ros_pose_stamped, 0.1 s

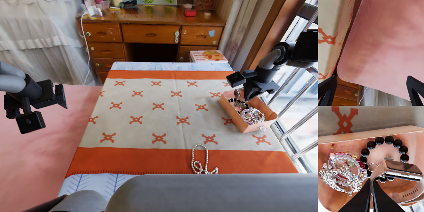R 447 -271 74, -1 1 -100, 99 10 -1, 3. L 361 400 106, 23 10 -97, -43 90 -1, 89. Base. Camera 65 61 438, 69 -1 -73, -1 -100 0
right_pose: {position: {x: 0.4467, y: -0.2714, z: 0.0739}, orientation: {x: -0.669, y: -0.743, z: -0.002, w: 0.007}}
right_gripper: {position: 0.0025}
left_pose: {position: {x: 0.3615, y: 0.3998, z: 0.1056}, orientation: {x: -0.220, y: 0.968, z: 0.024, w: 0.123}}
left_gripper: {position: 0.0891}
base: {forward: 0.0000, left: 0.0000, turn_left: 0.000}

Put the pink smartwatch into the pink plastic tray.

right_pose: {position: {x: 0.4466, y: -0.2728, z: 0.0701}, orientation: {x: -0.669, y: -0.743, z: -0.002, w: 0.007}}
right_gripper: {position: 0.0000}
left_pose: {position: {x: 0.3615, y: 0.3998, z: 0.1056}, orientation: {x: -0.219, y: 0.967, z: 0.023, w: 0.124}}
base: {forward: 0.0000, left: 0.0000, turn_left: 0.001}
